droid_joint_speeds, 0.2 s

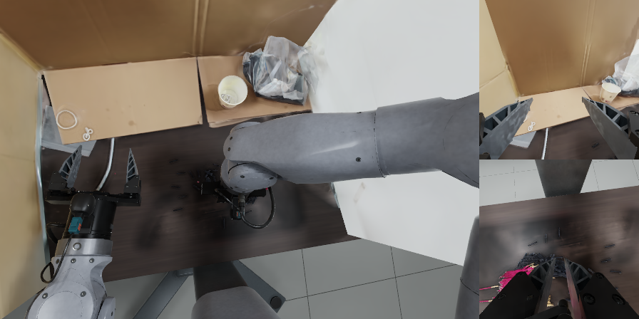R joints 11 -78 -52 -102 17 -13 40, 231 -36 67, -33 6 -94, 15 99 1, 14. L joints 138 -65 -92 -135 -20 11 8, 351 202 196, 95 -13 -29, -14 -99 -1, 83. Camera 271 68 713, 9 -22 -97, -10 -97 21

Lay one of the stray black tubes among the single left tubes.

[-0.09, 0.01, 0.06, -0.03, -0.05, 0.04, 0.05, 0.83, 0.00, 0.00, 0.00, 0.00, 0.00, 0.00, 0.00, 0.00]
